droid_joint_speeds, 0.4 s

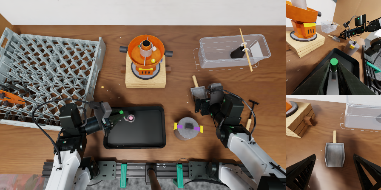R joints -2 70 17 14 -12 -9, 313 -236 69, 77 16 -62, 20 -98 0, 89. L joints 6 50 14 -3 66 21, 212 121 146, 43 -87 -26, -83 -49 26, 14. Camera 64 35 789, 33 1 -94, 1 -100 0

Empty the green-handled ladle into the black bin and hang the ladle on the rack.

[0.00, 0.00, 0.00, 0.00, 0.00, 0.00, 0.00, 0.00, 0.01, -0.01, 0.02, 0.01, -0.32, 1.00]
